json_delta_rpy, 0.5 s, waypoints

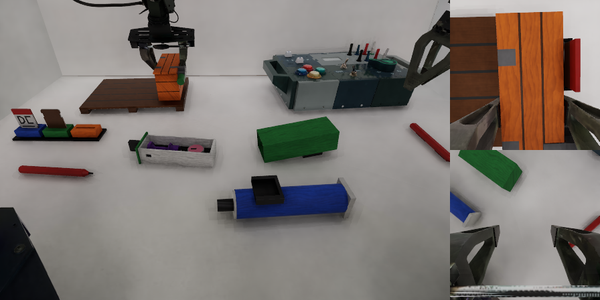R 291 -277 162, 9 29 -95, 66 -73 -16, 67. L 572 178 86, 34 2 -94, 5 -100 -1, 56. Camera -111 29 324, 80 1 -60, 0 -100 -1

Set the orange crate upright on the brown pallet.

{"right": {"position": {"x": 0.1, "y": -36.8, "z": 44.1}, "rotation": {"roll": -1.3, "pitch": -5.1, "yaw": -10.5}, "grip": 1.00}, "left": {"position": {"x": -5.0, "y": -0.6, "z": 13.7}, "rotation": {"roll": 0.0, "pitch": -0.3, "yaw": 0.0}, "grip": 1.00}}
